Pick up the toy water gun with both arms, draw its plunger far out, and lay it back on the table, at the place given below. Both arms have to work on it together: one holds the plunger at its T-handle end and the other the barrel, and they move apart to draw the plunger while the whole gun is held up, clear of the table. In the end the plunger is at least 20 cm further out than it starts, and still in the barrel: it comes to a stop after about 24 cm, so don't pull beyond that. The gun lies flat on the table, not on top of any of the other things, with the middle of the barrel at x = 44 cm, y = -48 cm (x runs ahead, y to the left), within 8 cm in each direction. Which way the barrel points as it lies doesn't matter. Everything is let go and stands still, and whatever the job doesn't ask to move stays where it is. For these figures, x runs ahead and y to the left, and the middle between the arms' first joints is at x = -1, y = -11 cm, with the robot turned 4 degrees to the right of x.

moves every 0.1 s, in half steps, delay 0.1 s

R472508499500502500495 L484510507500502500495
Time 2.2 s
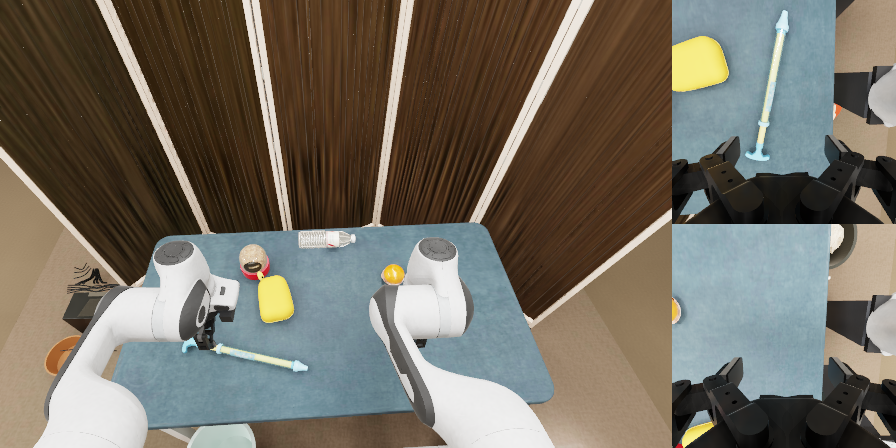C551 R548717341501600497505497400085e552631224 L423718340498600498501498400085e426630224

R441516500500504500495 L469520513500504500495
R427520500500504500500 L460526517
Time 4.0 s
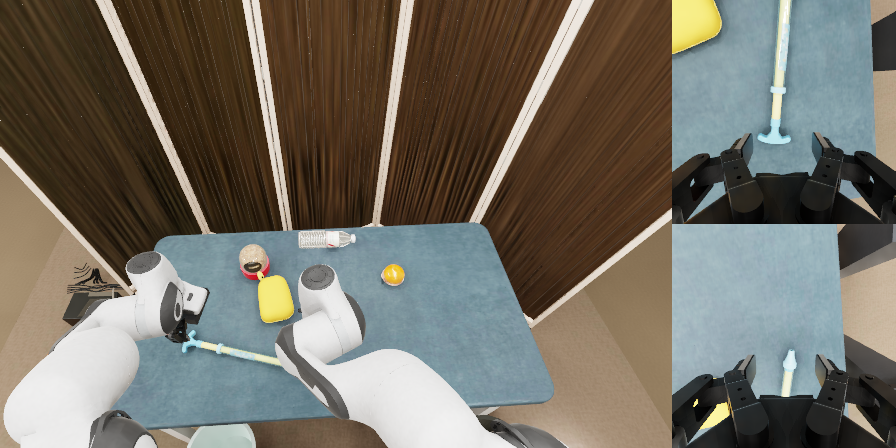C551 R489739339501600499490499400060e544623249 L395745353499600499488498401060e421622254

R442538504500506500500 L478540512500504498500
R445538503500504500500 L480538513502504498500
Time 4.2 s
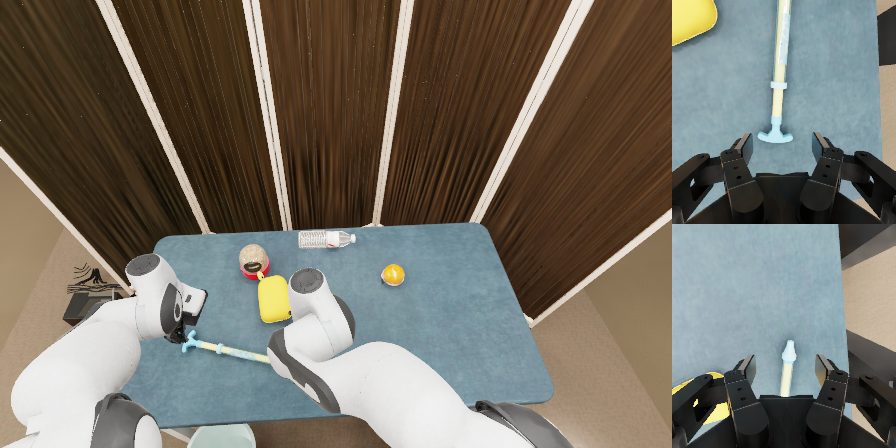C551 R483743340500600499488499401060e542623255 L393750354499600498486498401060e420622259

R445542503500504500500 L482540511502504498500
R451544504500506500500 L486542508500504500500
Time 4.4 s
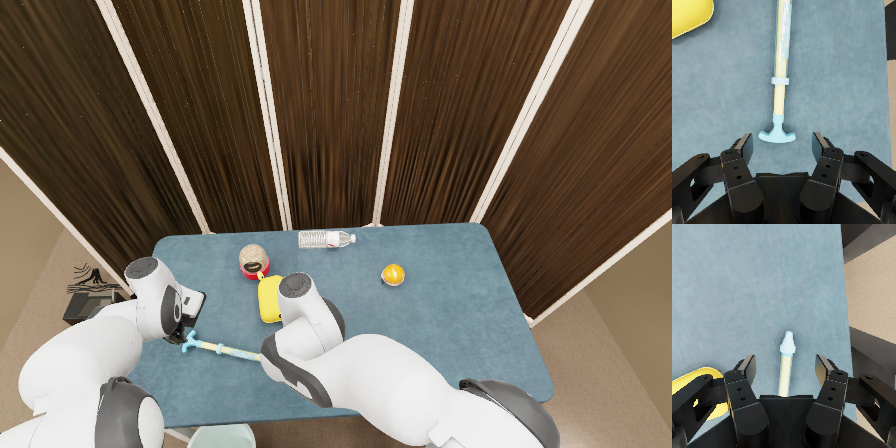C551 R478746339500600499487499401060e540623259 L391753354500600499485499401060e420623262

R451548504 L486544508500504500500
R455552504502504498500 L488544510502504500500
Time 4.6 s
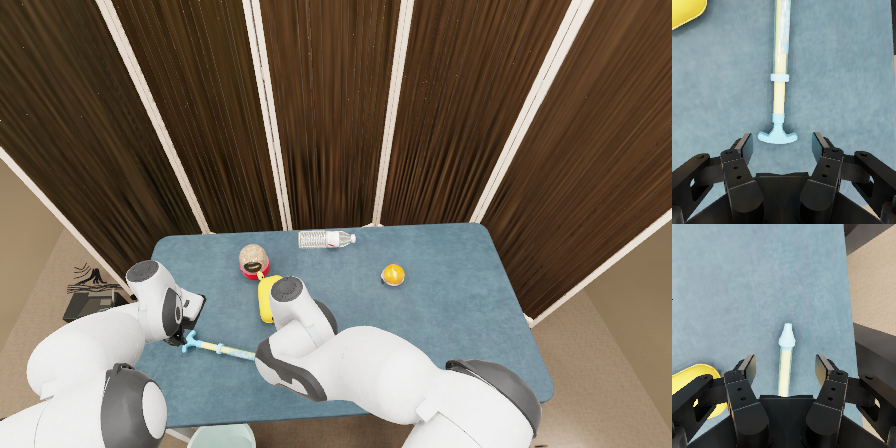C551 R473751339500600499485499401060e538623266 L390757355499600499484499401060e419623267

R461554503502506498500 L490542508502504498500
R467554502 L493540505
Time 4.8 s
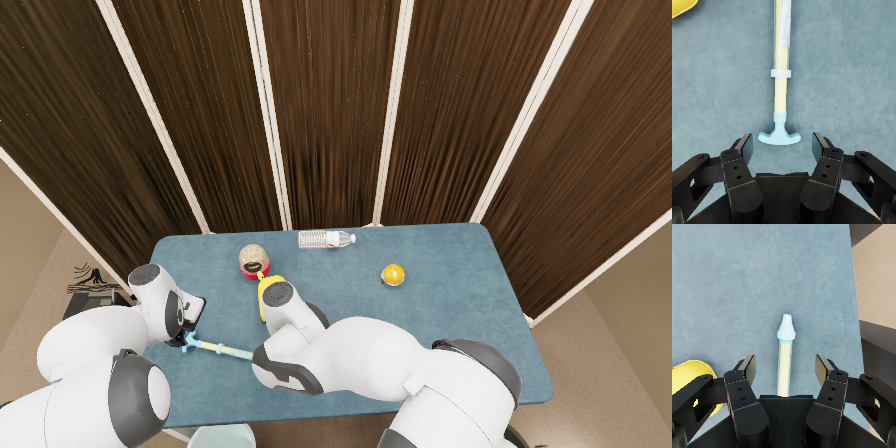C551 R468758339500600499483500401060e535625275 L388763356500600499482499402060e418624273

R477534502500502500500 L495526503
R487526504500504500500 L497520504500502500500
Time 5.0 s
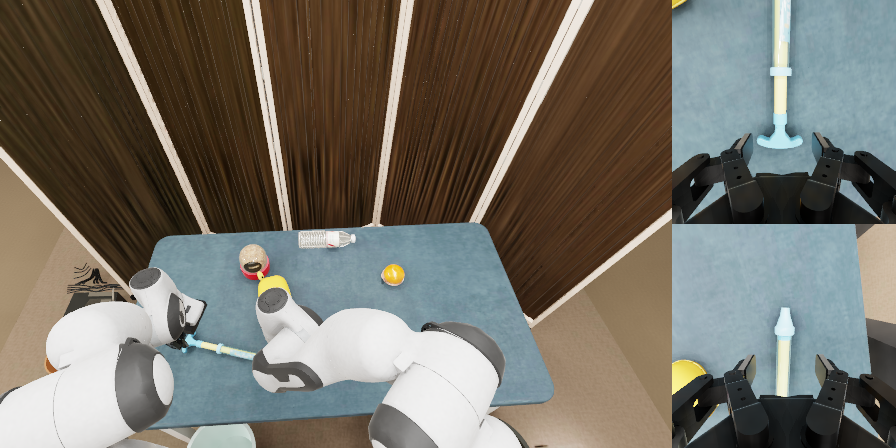C551 R465762339500600499482499402060e534626279 L388766356500600499482499402060e418624275

R493526503 L499518504
R494534501 L497522504500502500500
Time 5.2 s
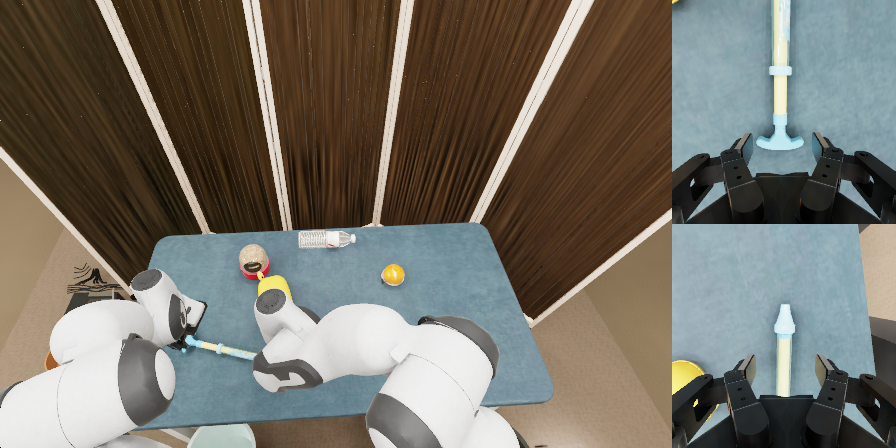C551 R464765339500600499481499402060e533627283 L388768356500600499481499402060e418625278

R493530503500502500500 L497518504
R495518503 L497512504
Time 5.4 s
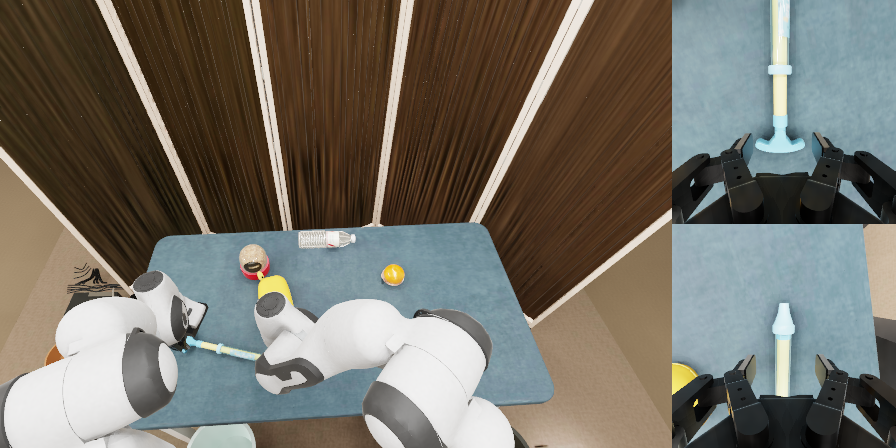C551 R464768340500600499480499402060e533629286 L387770356500600499480499402060e418626280

R494514501 L499510504500502500500
R496516501502502500500 L500512502
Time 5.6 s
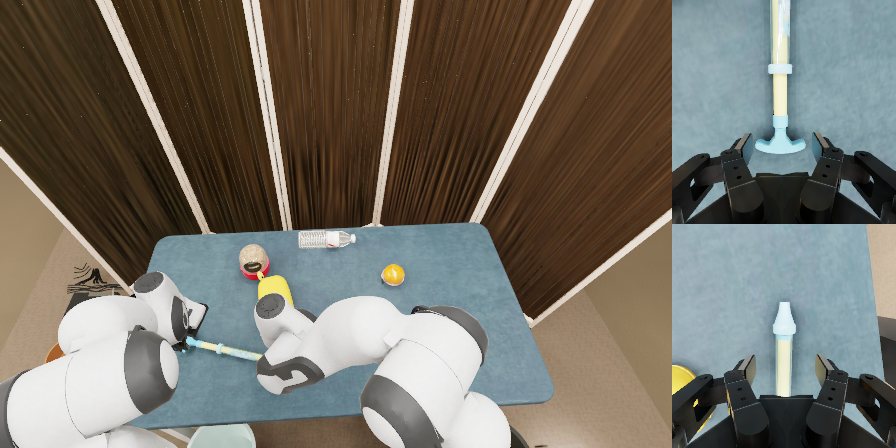C551 R463769340500600499480499402060e532629288 L387771356500600499480499402060e418626281

R495516503 L500512502
R496516501 L500510502
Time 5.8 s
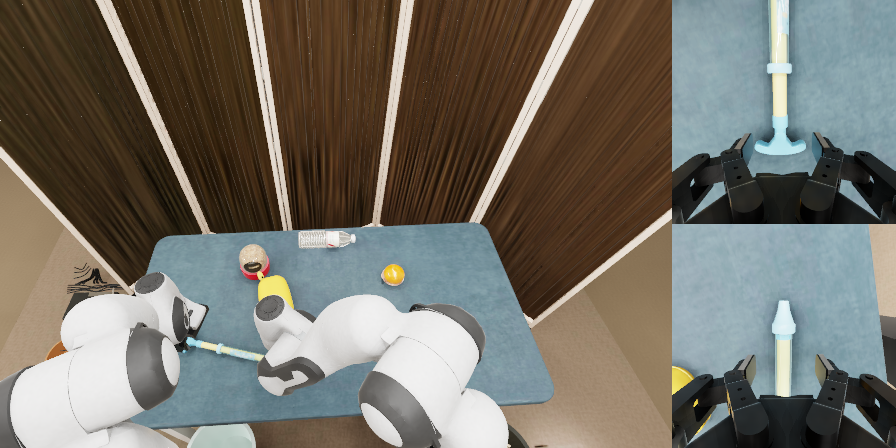C551 R463771340500600500480500402060e532630289 L387772356500600499479499402060e418626282

R496512501 L500508502
R498508502 L499506504
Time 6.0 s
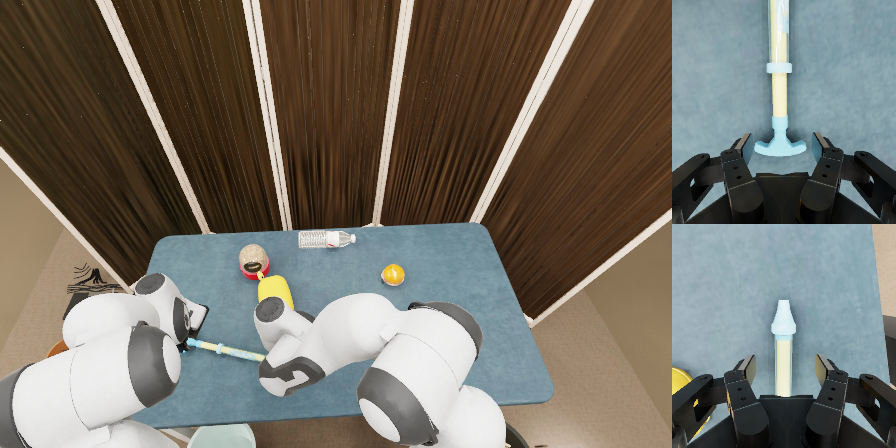C551 R463772339500600500479500402060e531630290 L387773356500600499479499402060e418626283

R500504502 L499502504
hold
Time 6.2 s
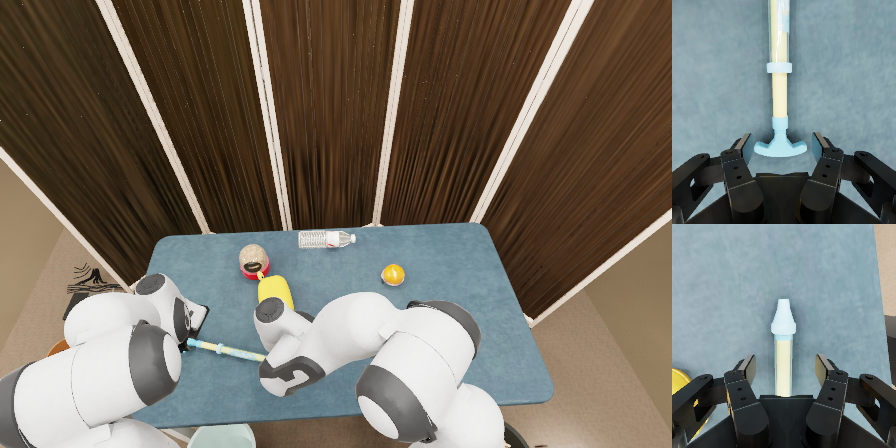C551 R463773340500600500479500402060e531631291 L387773356500600499479499402060e418627283

hold
hold
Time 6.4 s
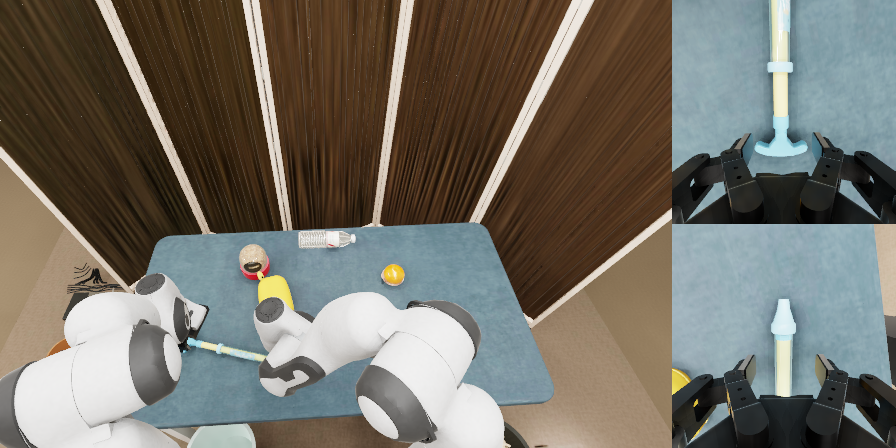C551 R463773340500600500479500402060e531631291 L387773356500600499479499402060e418627283

hold
R502524502500502500484 L500524500500502498484
R502542502500502500484 L500542502502502498484
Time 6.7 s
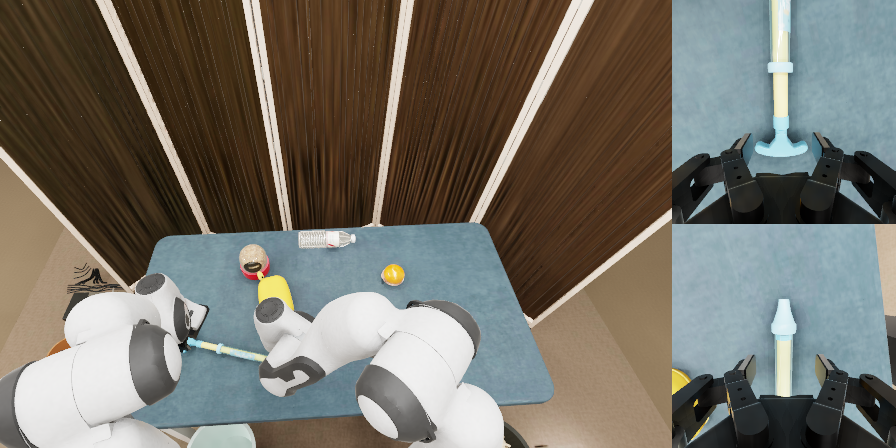C551 R463773340500600500479500402058e531631292 L387773356500600499479499402058e418627284

R502548500500500502488 L500550502502500500487
R502534502 L501536504
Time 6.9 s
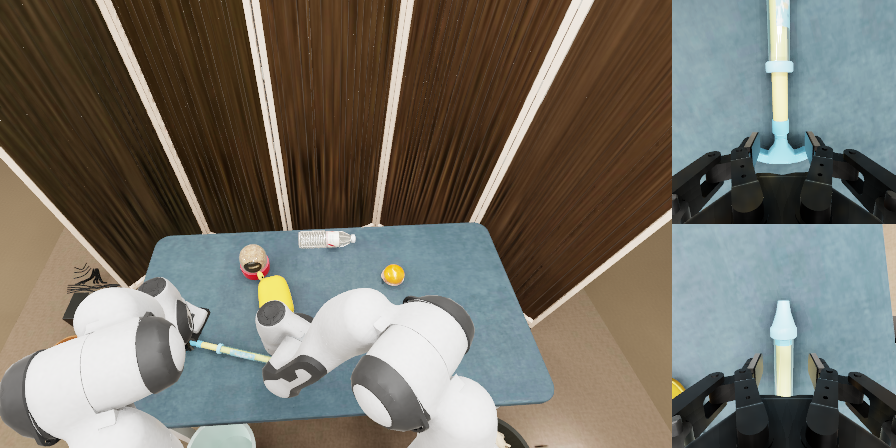C551 R463779339500600500479500402045e530633295 L387779356500600500479500402045e417629288

R502520502 L501520504
R500518500 L498518502
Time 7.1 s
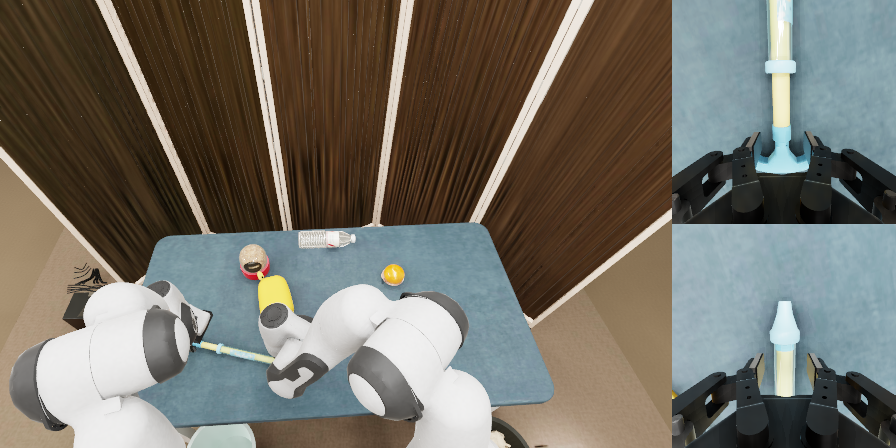C551 R463782340500600500479500402043e529635298 L388782357500600500479500402044e417630292

R498512502 L498512500
R499510504500500500494 L500510502500500500494
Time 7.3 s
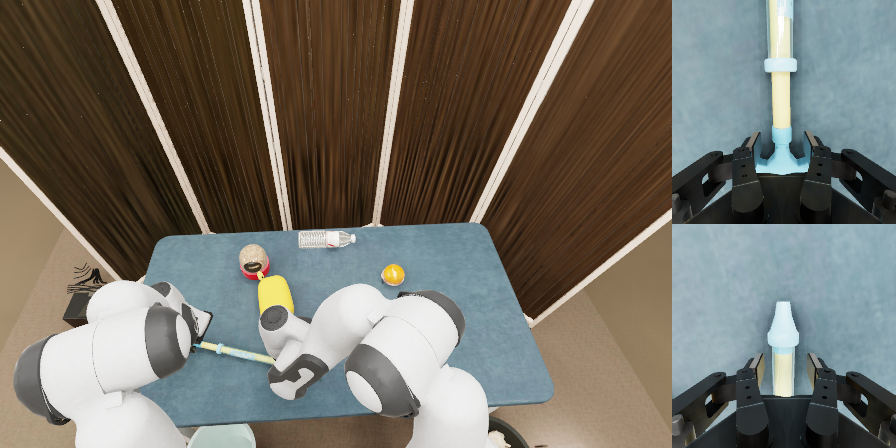C551 R463784340500600500479500402043e528635299 L387784356500600500479500402044e417631294

R500510502500500500494 L500508502500500500494
R500516498 L498514500
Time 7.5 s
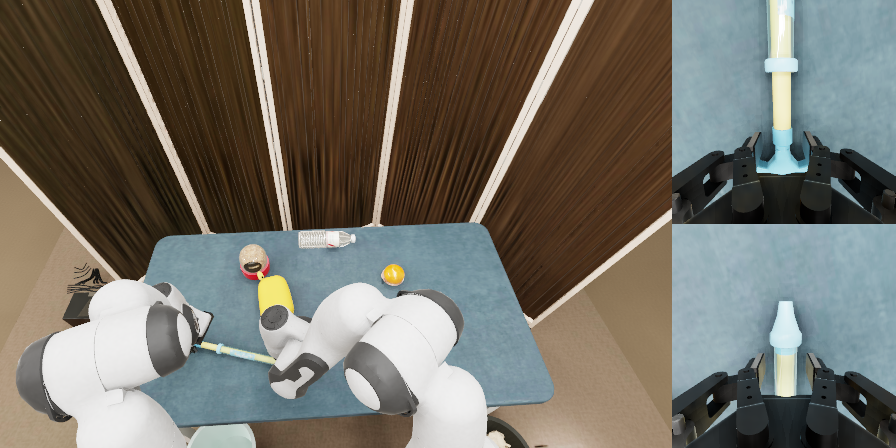C551 R463784340500600500479500402039e528636300 L387785357500600500479500402040e417632295

R500516500 L498516500
R500510502500500500462 L500512502500500500462
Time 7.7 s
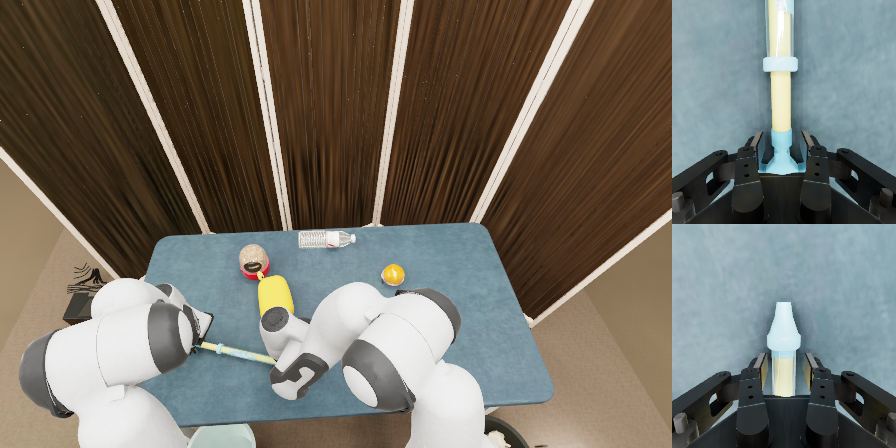C551 R463786340500600500479500402037e527637301 L387786356500600500479500402038e416632296

R498506502500500500462 L500508502500500500462
R498502502500500500466 L500502502500500500466
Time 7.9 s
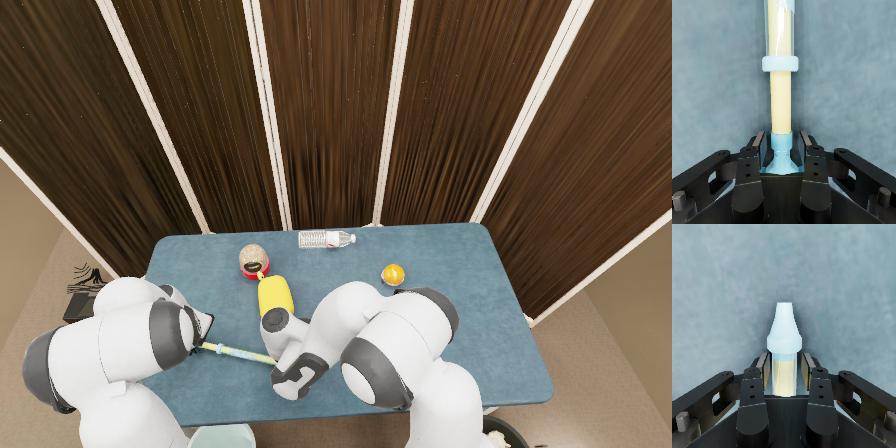C551 R463787340500600500479499402029e527638301 L387787357500600499479499402029e416633297

R500502502500500500476 L498500500500500500476
R500502500500500500477 L498500500500500500480
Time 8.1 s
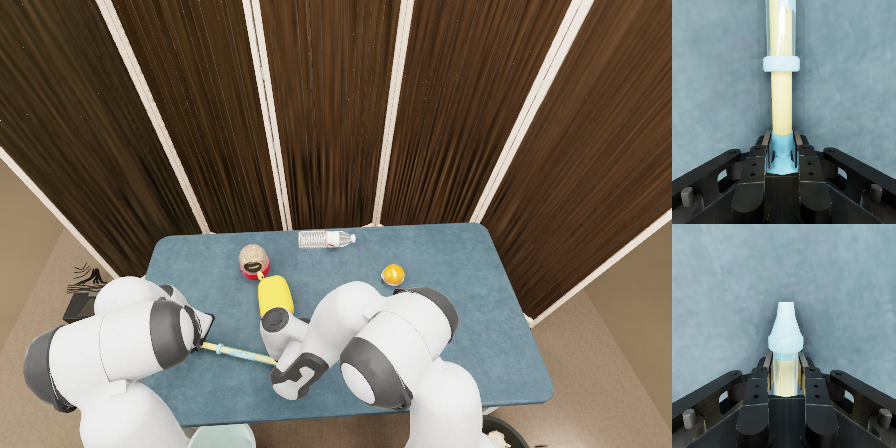C551 R463787340500600500479500402023e526638301 L387788357500600499479499402020e416633298

R500502500500500500477 L498500500500500500480
R500476500500500500477 L498474500500500500480
R500450500 L500448500
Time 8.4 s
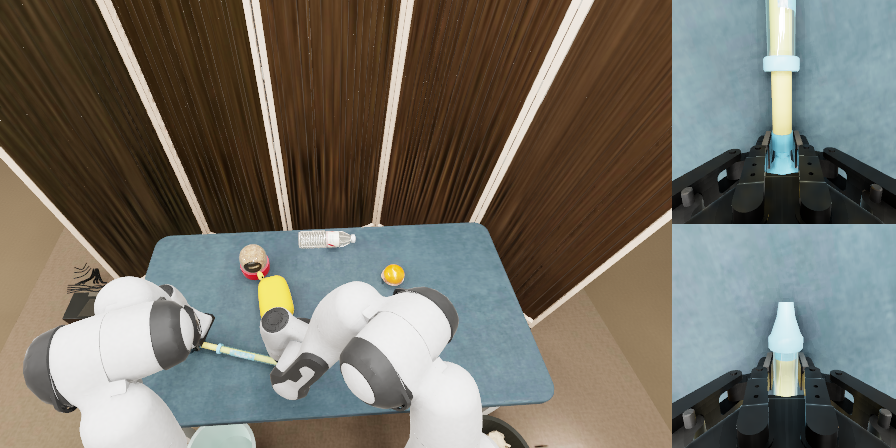C551 R463787340499600500479500402023e527637300 L387787357500600500478500402020e416632296

R521418506500496498490 L500418498500496500490
R541408509498494498490 L503410494500494500490
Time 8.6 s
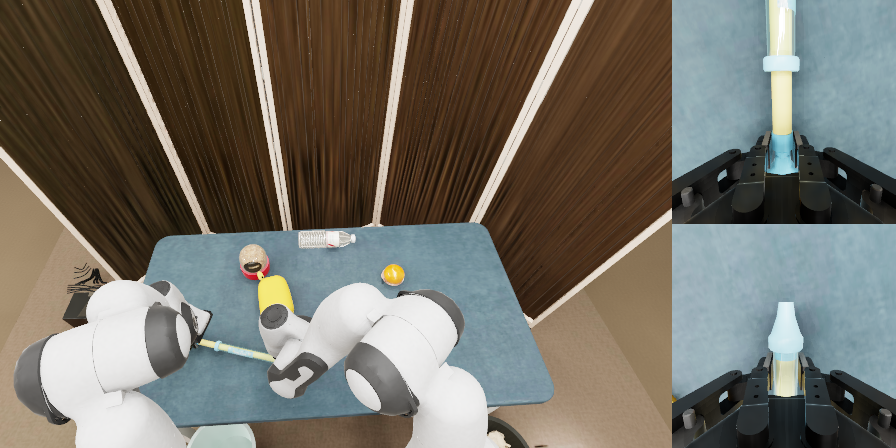C551 R464778341500600501480500402023e530633295 L387778357500600500479500402020e417629289

R561436513498490500490 L501438494500492500490
R566466516498490500490 L499466496498490500490
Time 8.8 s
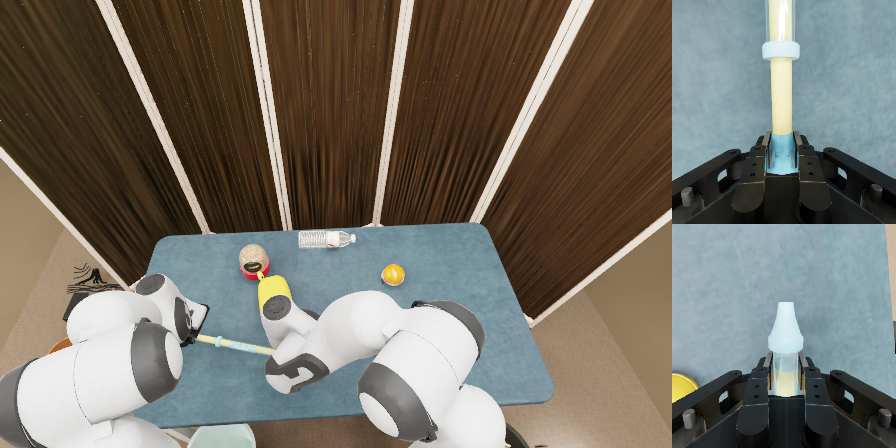C551 R469770343500600501483501401023e534629288 L387770357501600500483501401020e418626282

R564486515498490500490 L499486496498490500490
R564488517498492502490 L500488500500492502490
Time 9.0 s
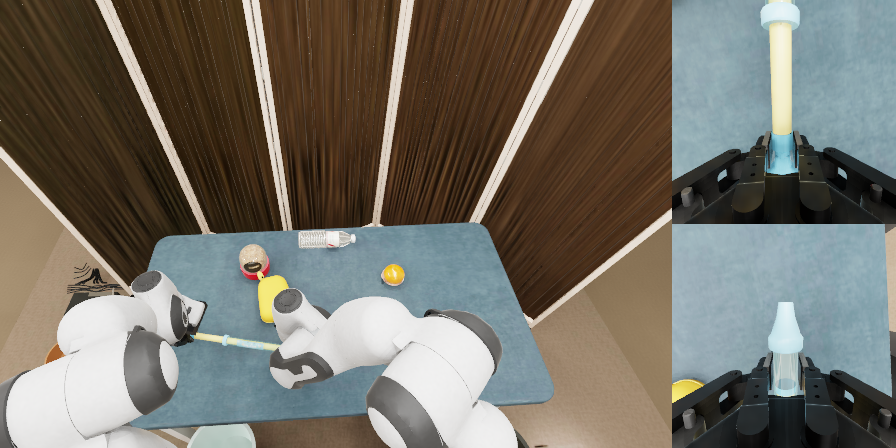C551 R476769345500600500487500401022e536627284 L387769357501600500487500401020e418625280

R568488520500492500490 L498488500500492502490
R568494518500492500490 L498494498500492500490
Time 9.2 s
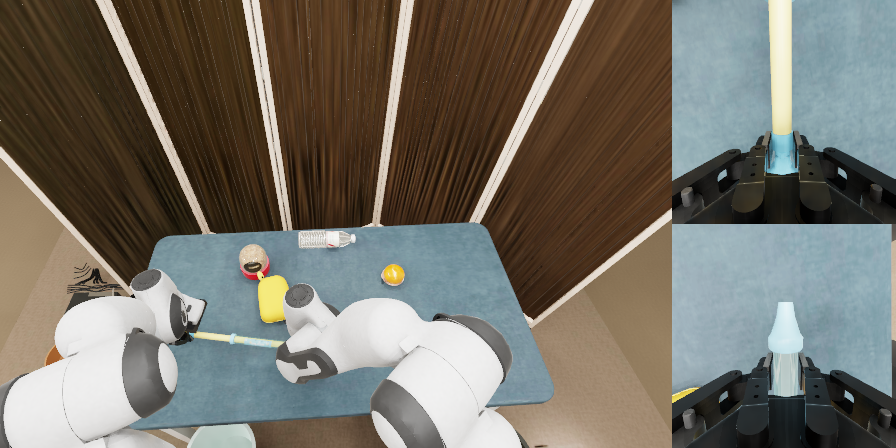C551 R481768347500600500489500401022e537627283 L387768357500600500489500401020e418625279

R566498520500492500490 L498498498500492500490
R566498520500492502490 L500498498500494500490
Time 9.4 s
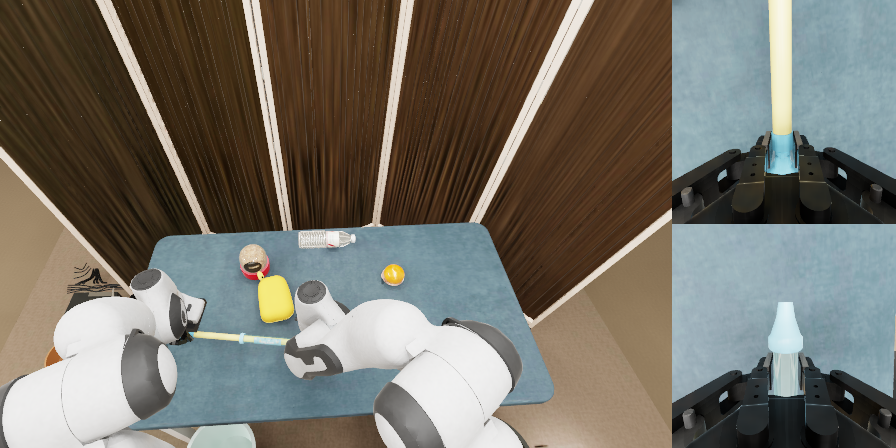C551 R488768349500600500492500400022e538626281 L387768357500600500492500400020e418625279

R568498520500492500490 L502498498500494500490
R566498520500494500490 L500498498500494500490
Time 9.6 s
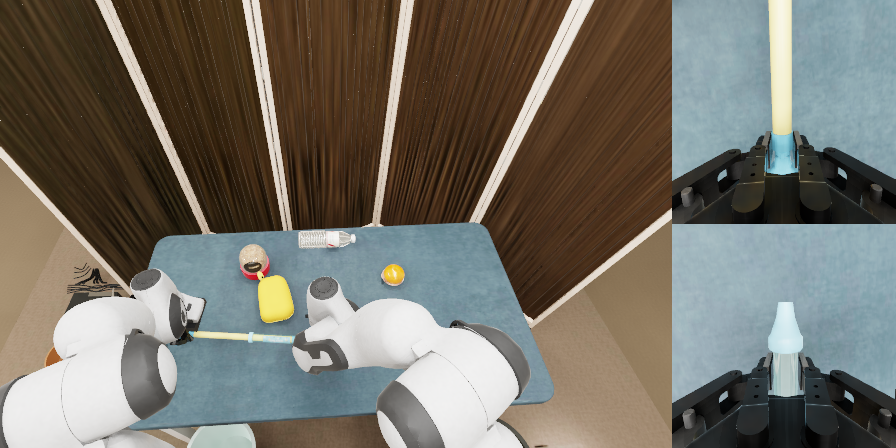C551 R495768351500600500495500400022e540625280 L387768357500600500495500400020e418625279

R566496520500494500490 L500498498500494500490
R568498520500494500490
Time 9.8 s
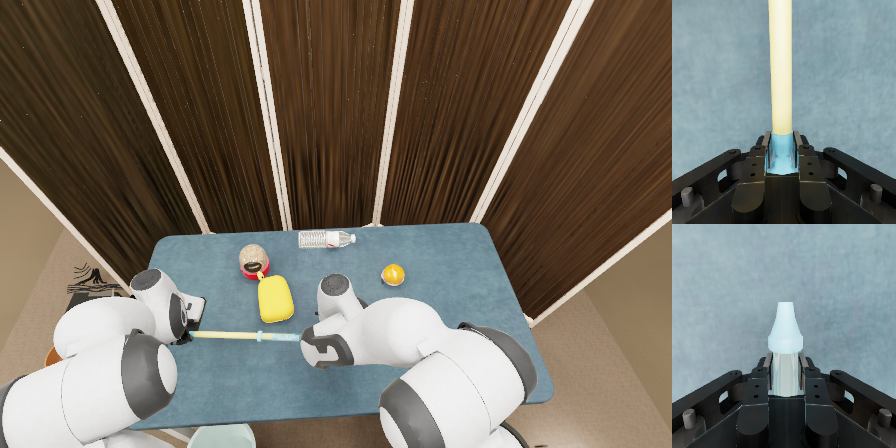C551 R504768354500600500498500400022e541625279 L387768357500600500498500400020e418625279

R562498517500494500490 L500498498500496500490
R548498514
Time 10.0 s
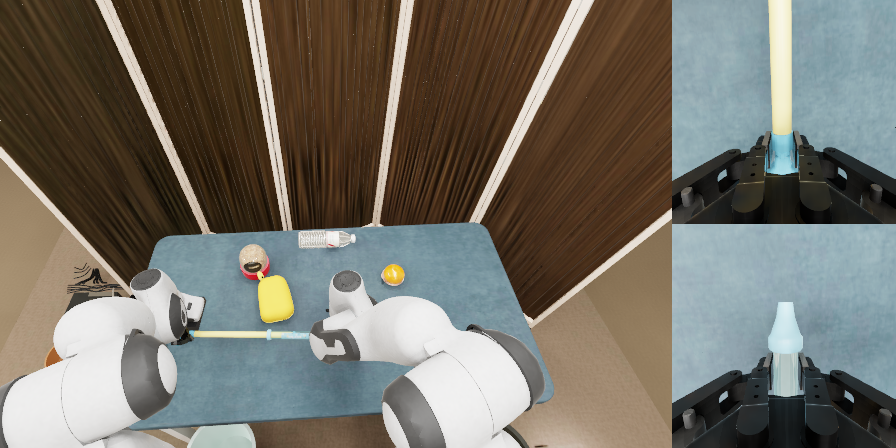C551 R509768356500600500499500400022e542625279 L387768357500600500499500400020e418625278

R541498511 L500498498500498500490
R522496504500498500490
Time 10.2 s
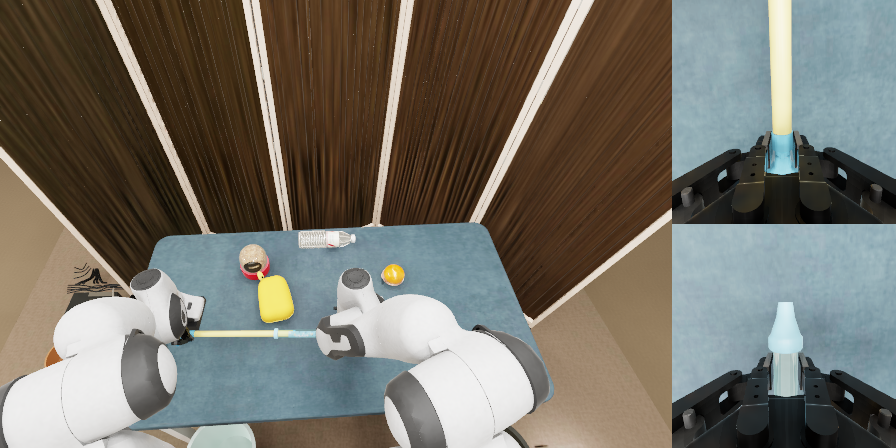C551 R514768357500600500500500400022e543625279 L387768357500600500500500400020e418625278

R519496505
R519496505 L500500498500498500490
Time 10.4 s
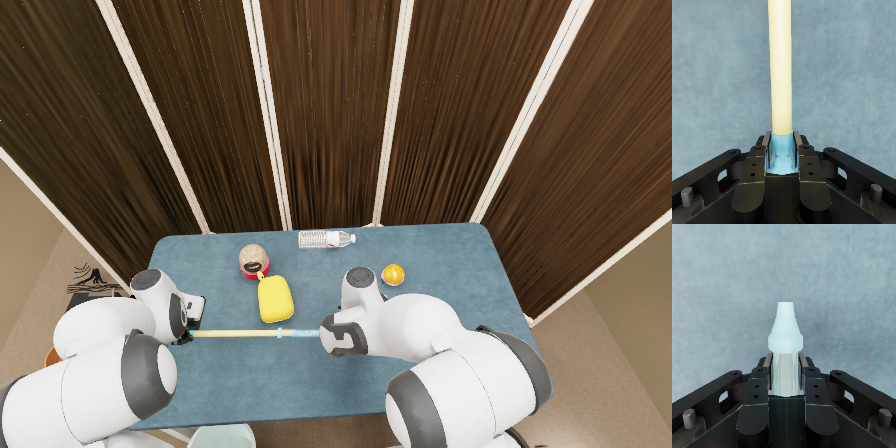C551 R516768358500600500501500400022e544625279 L387768357500600500501500400020e418625278

R525498506500498500490
R521498506
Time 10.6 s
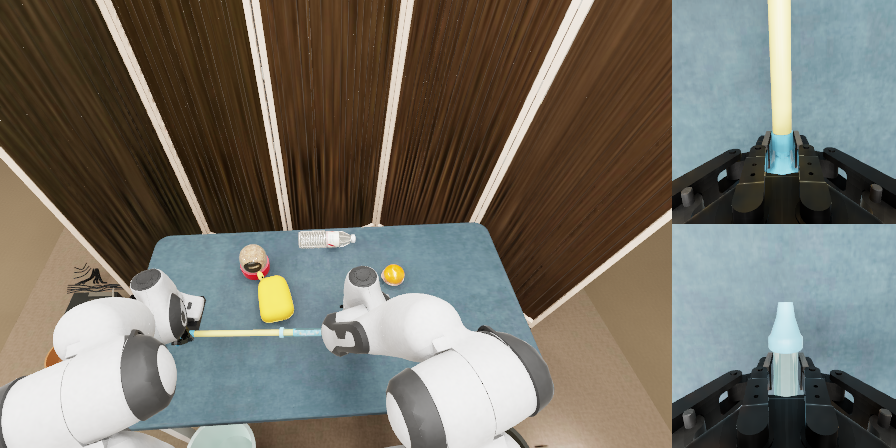C551 R518768359500600500502500400022e544625280 L387768357501600500501500400020e418625278

R515498505
R515498505
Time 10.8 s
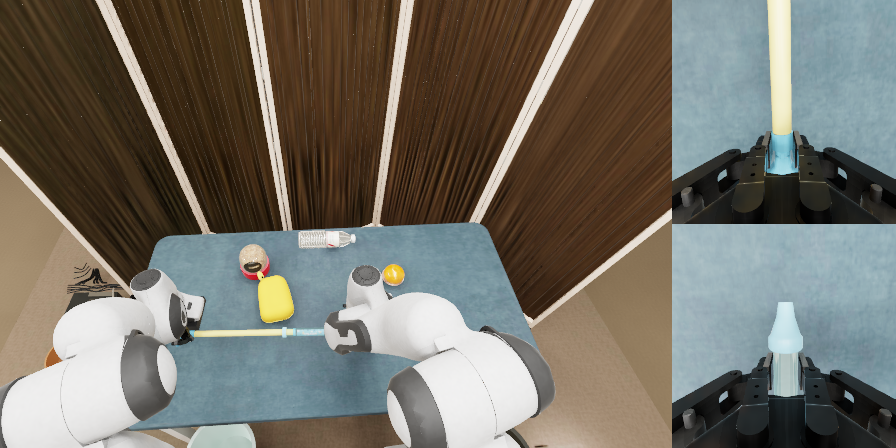C551 R519768359500600500502500400022e544625280 L387768357501600500501500400020e418625278

R515498505500498500490
R515498505 L498500500500498500490
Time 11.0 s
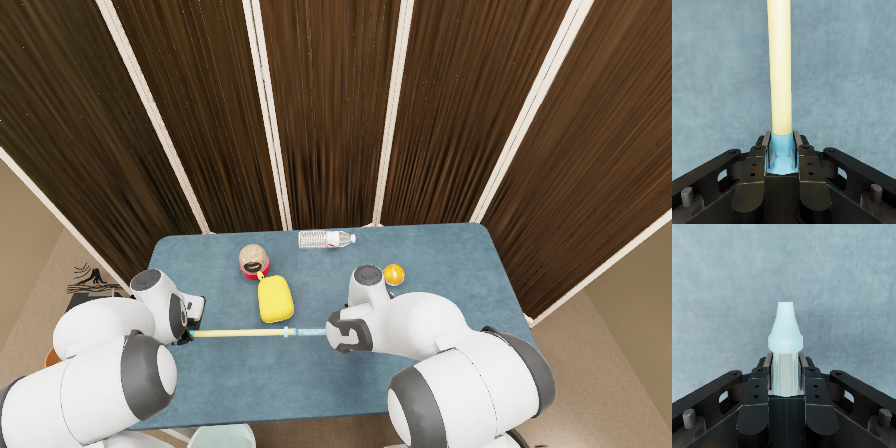C551 R521768360500600500502500400022e545625280 L387768357501600500501500400020e418625278

R510498504
R506498503
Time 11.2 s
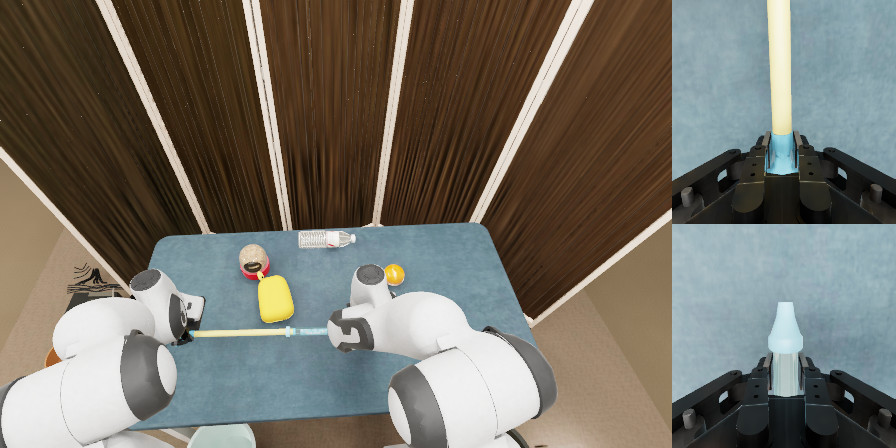C551 R522768360500600500503500400022e545625280 L387768357501600500502500400020e418625278

hold
hold
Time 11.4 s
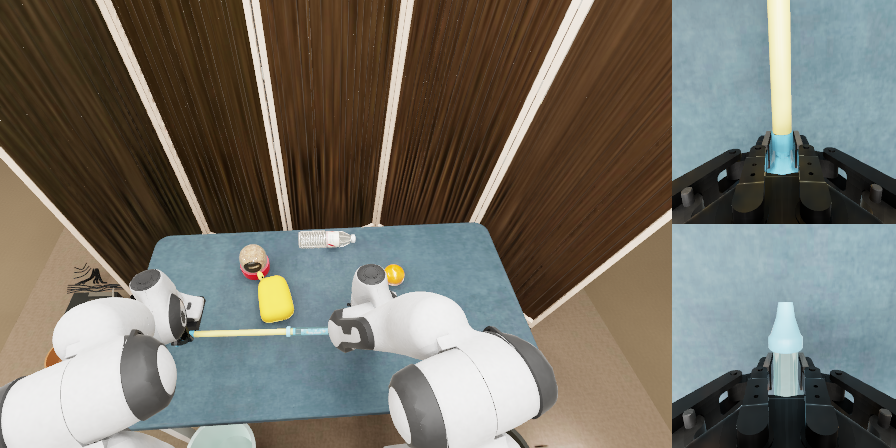C551 R522768360500600500503500400022e545625280 L387768357501600500502500400020e418625278

R531498509500498500490 L530500501500496500490
R557498520500496500490 L559500500
R575498525500494500490 L575500501500494500490
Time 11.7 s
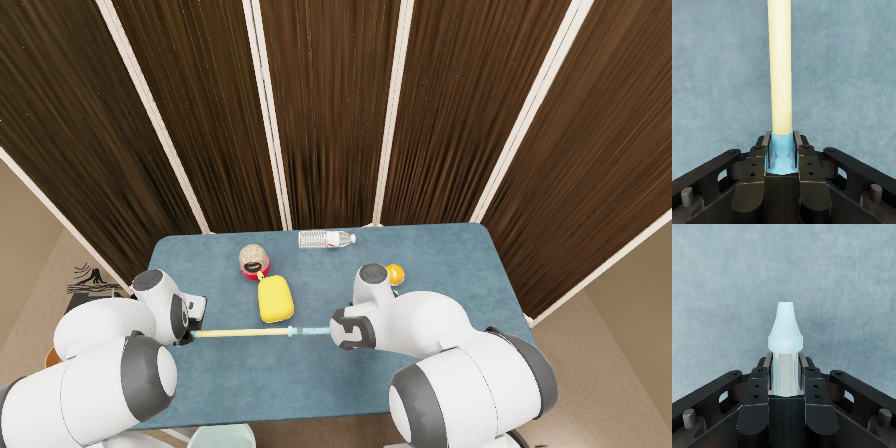C551 R528767362500600500504500400022e546625280 L393768357501600500504500400020e419625277

R567500524 L567500499500494500490
R561500523500494500490 L561500498500494500490
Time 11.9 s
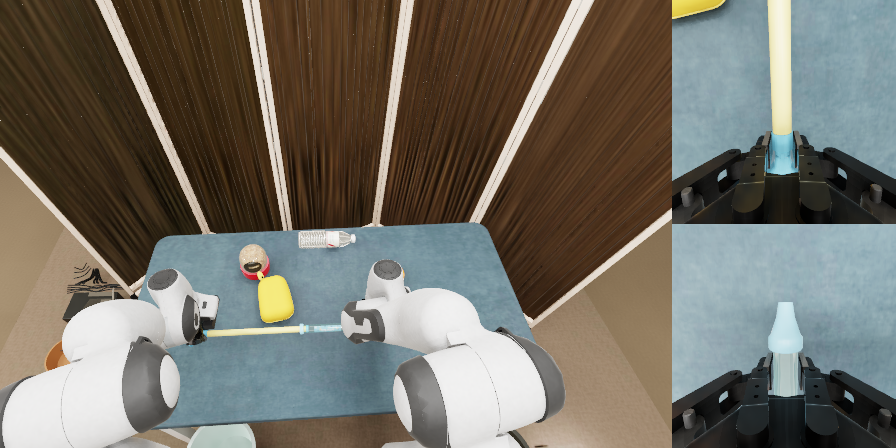C551 R535767365500600500506500400022e548625281 L400768357501600500505500400020e420624276

R565500523 L565500499
R567500524500494500490 L567500499500494500490
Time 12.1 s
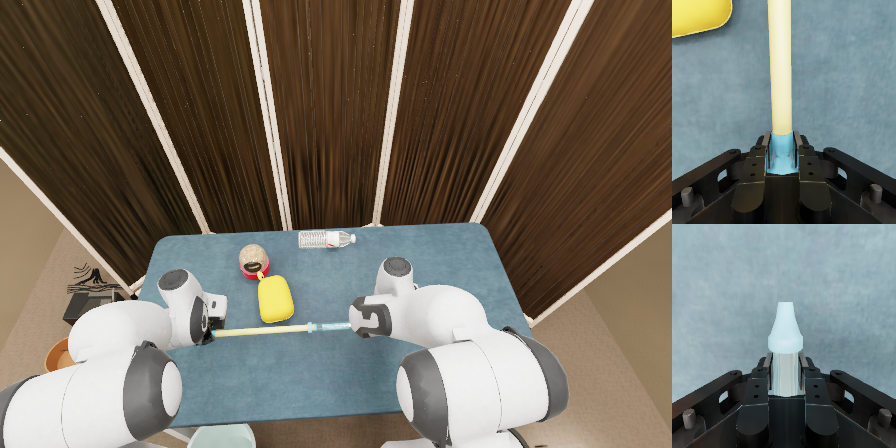C551 R542767367500600500508500400022e549625283 L407768357501600500507500400020e422624275

R565500523 L567500497
R563498523500494500490 L567500497500494500490
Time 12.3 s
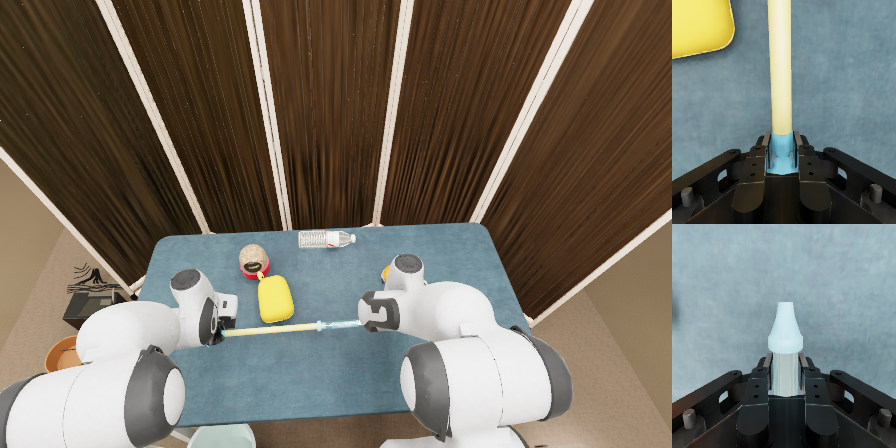C551 R549768369500600500509500400022e551626284 L414768357501600500509500400020e423624274

R565498523500494500490 L567500497500494500490
R565500523 L567500499500494500490
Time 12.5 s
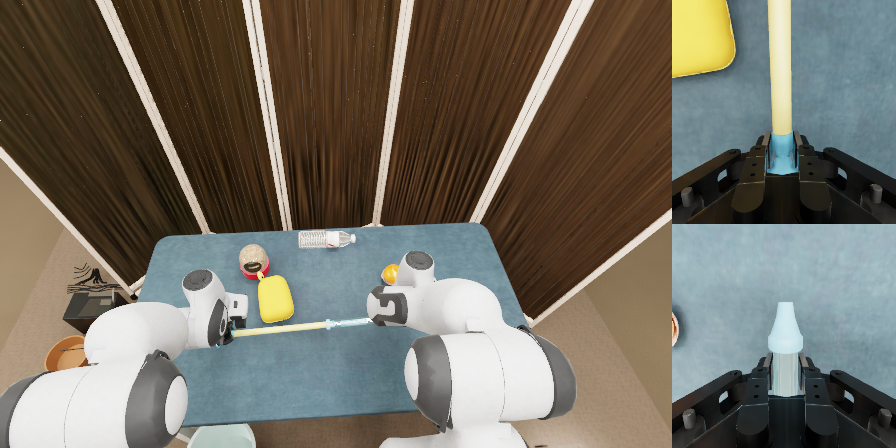C551 R555768371500600500511500401022e552626286 L420768357501600500510500401020e424624274

R565500523500494502490 L567500499
R565500523 L569502500500494500490
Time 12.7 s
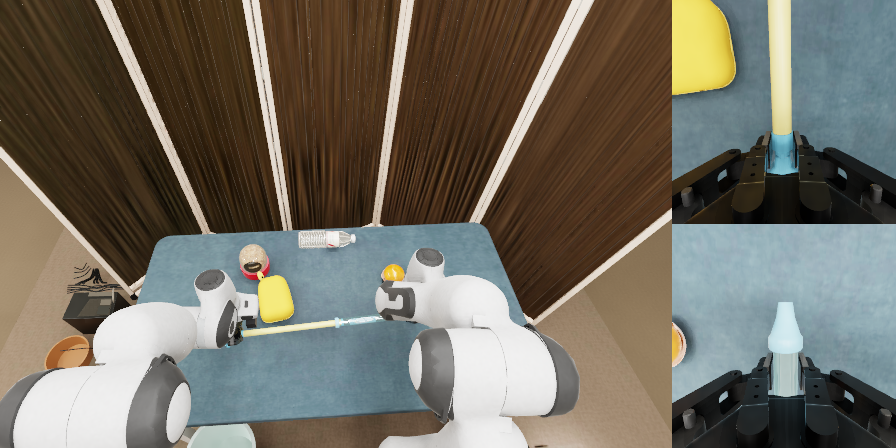C551 R562768373500600500513500401022e554627287 L427768356500600500512500401020e425624274

R563500525500494500490 L569504500
R561502525 L569504502500494500490
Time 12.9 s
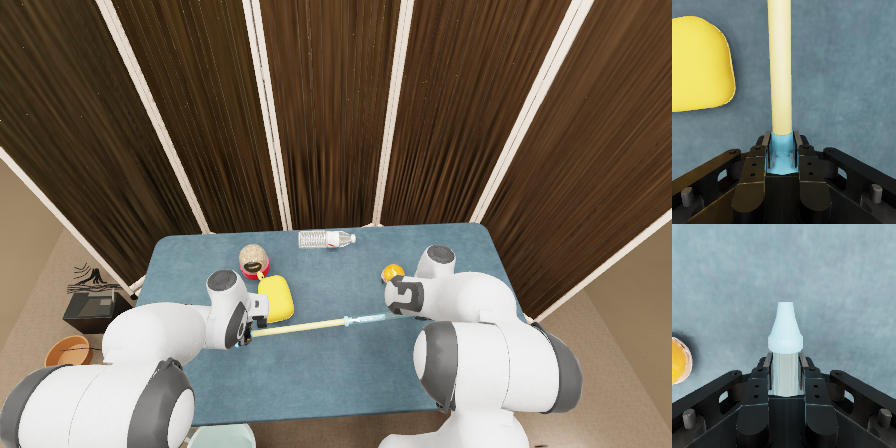C551 R571768376500600500515500401022e557628290 L436768356500600500514500401020e427624274

R559510522498496500490 L569512502
R561518523498496502490 L569520502500494500490
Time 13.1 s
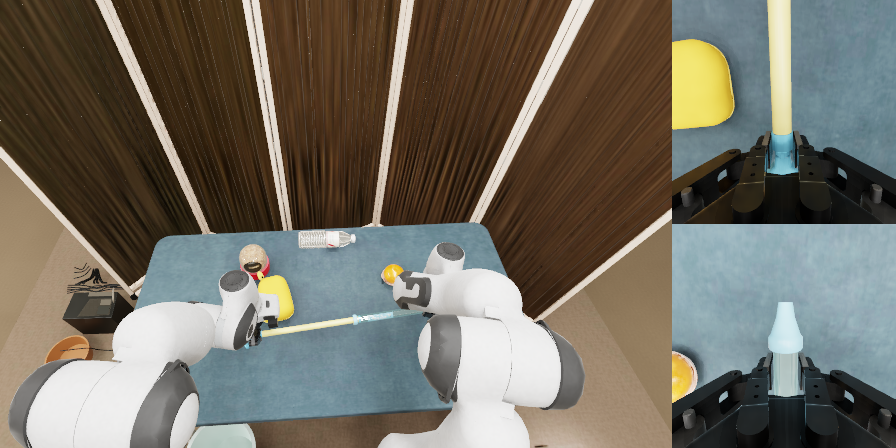C551 R577769379500600500517500401022e559630293 L443768356500600500516500401020e429624276

R559522522500494502490 L569524502
R551532521 L560536504500496500490
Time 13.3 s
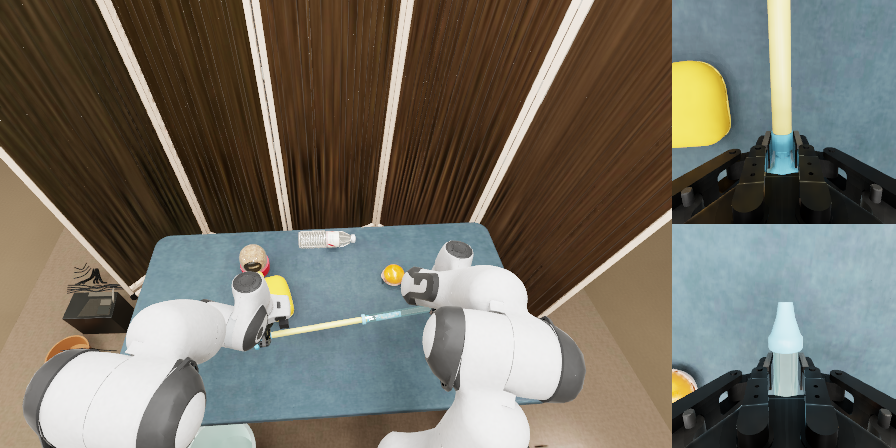C551 R584771381500600499519499402022e562632296 L450771356500600500518500402020e431625279

R538538517 L546540504500496500490
R518530511500498500490 L526534502
